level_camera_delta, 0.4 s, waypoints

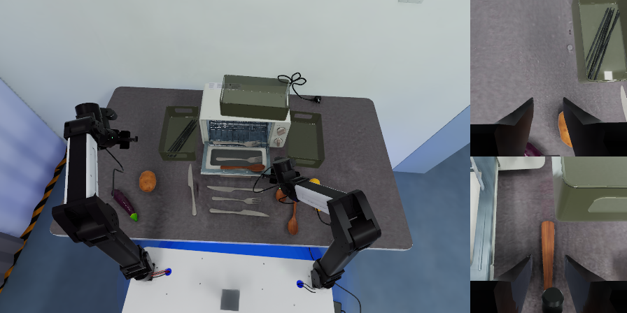R 217 911 468, 11 77 63, 99 -1 -15, 37. L -391 734 503, 2 88 47, 100 0 -4, 34. Camera 939, 2 85 52, 100 -2 0

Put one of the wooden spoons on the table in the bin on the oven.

R501521508500499500501 L500500500500500500501
